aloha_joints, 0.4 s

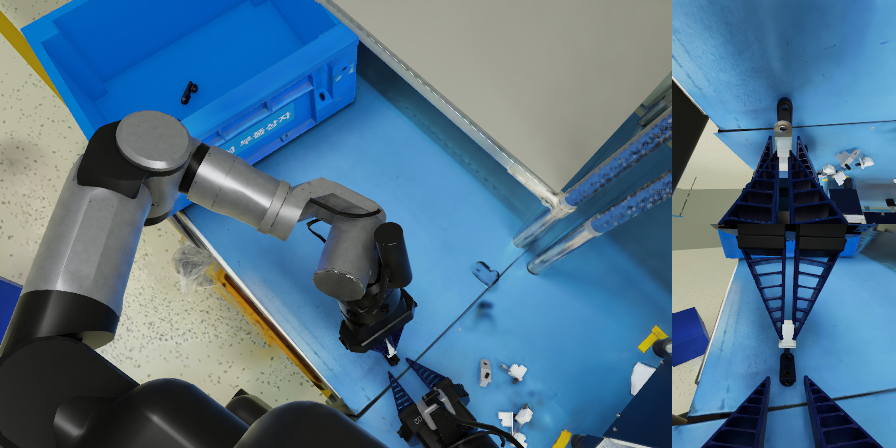R joints -14 -60 63 -105 19 -13 -45, 237 -57 33, 31 86 -42, 94 -34 0, 36. L joints -67 44 -79 -103 86 54 -49, 252 -20 68, -18 -38 -90, 93 -35 -4, 10. Camera 166 25 1012, 21 15 -97, 56 -83 0
[-1.177, 0.771, -1.371, -1.801, 1.500, 0.940, -0.854, 0.10, -0.248, -1.053, 1.104, -1.834, 0.329, -0.223, -0.777, 0.35]

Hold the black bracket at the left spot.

[-1.174, 0.757, -1.380, -1.788, 1.490, 0.931, -0.856, 0.00, -0.251, -1.018, 1.110, -1.789, 0.329, -0.227, -0.778, 0.35]
